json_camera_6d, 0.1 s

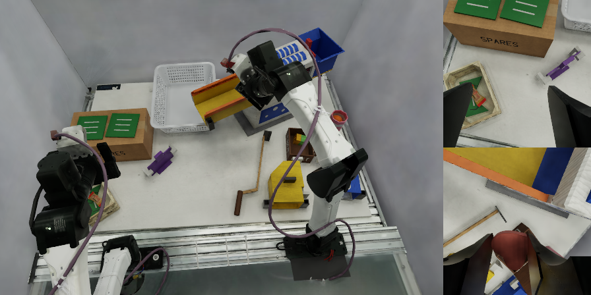R 118 -160 837, -21 -11 97, 62 -78 4, 37. L -342 38 711, -20 -54 82, 98 -19 11, 82. Camera 932, -1 -51 -86
{"right": {"position": [0.118, -0.160, 0.837], "rotation": [-0.758, -0.610, -0.231, 0.619, -0.784, 0.041], "gripper": 0.037}, "left": {"position": [-0.342, 0.038, 0.711], "rotation": [-0.096, -0.817, -0.568, 0.975, -0.192, 0.111], "gripper": 0.082}}

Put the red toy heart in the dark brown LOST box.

{"right": {"position": [0.154, -0.131, 0.839], "rotation": [-0.843, -0.507, -0.182, 0.493, -0.862, 0.116], "gripper": 0.031}, "left": {"position": [-0.343, 0.038, 0.711], "rotation": [-0.095, -0.817, -0.568, 0.975, -0.191, 0.112], "gripper": 0.083}}
